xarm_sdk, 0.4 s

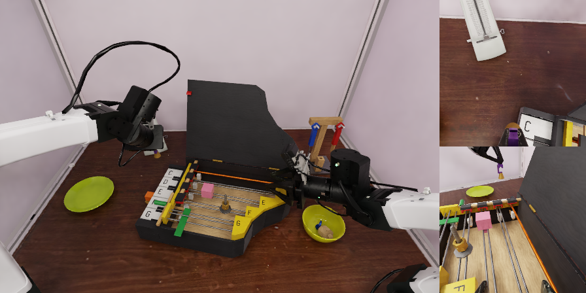R 265 -151 170, 46 85 -26, 88 -48 -1, 45. L 402 188 205, 71 -3 -70, -1 -100 4, 8. Camera -163 -8 630, 78 -1 -62, -2 -100 -1
right.set_servo_cartesian([265.1, -150.7, 170.0, -178.2, -75.0, 59.6])
right.set_gripper_position(404)
left.set_servo_cartesian([401.9, 188.1, 205.0, 177.1, -45.2, 1.7])
left.set_gripper_position(69)

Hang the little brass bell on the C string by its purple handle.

right.set_servo_cartesian([265.1, -150.6, 170.1, -178.3, -75.1, 59.6])
right.set_gripper_position(408)
left.set_servo_cartesian([380.0, 134.8, 210.1, 179.6, -44.9, -3.8])
left.set_gripper_position(0)
